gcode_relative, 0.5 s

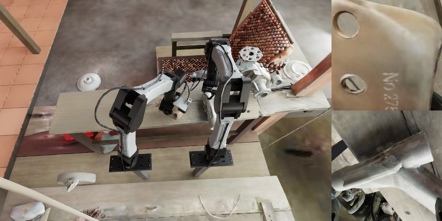R 303 -221 150, -21 -8 -97, 90 -41 -16, 98. L 266 -12 67, 1 -1 -100, -89 45 -1, 79. Camera -175 14 876, 46 0 -89, -5 -100 -2

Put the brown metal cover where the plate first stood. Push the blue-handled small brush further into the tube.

T1 G91 G1 X-5.1 Y-4.6 Z12.0 A1.3 B-2.2 C-1.6 S98.1
T2 G91 G1 X4.6 Y-14.5 Z-1.3 A0.0 B0.2 C0.0 S39.3
